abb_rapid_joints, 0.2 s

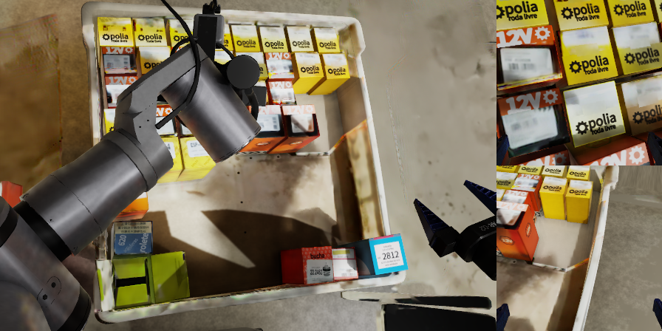R joints 49 -55 1 -131 -18 9 -70, 248 -322 239, 79 21 -57, 27 -96 2, 103. L joints -38 21 -44 -82 23 58 40, 448 20 129, 46 -27 -84, -9 -96 25, 103. Camera 139 210 845, 23 -31 -92, -7 -95 31
T_ROB_R: MoveAbsJ [48.7,-54.9,1.1,-131.3,-18.3,9.3,-70.0], vmax, fine, tool0;
T_ROB_R: g_MoveTo 103.4;
T_ROB_L: MoveAbsJ [-37.6,21.1,-43.9,-81.7,23.2,58.3,40.0], vmax, fine, tool0;
T_ROB_L: g_MoveTo 103.4;

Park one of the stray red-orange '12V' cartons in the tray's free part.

T_ROB_L: MoveAbsJ [-43.6,20.4,-52.3,-77.4,19.1,59.4,29.9], vmax, fine, tool0;
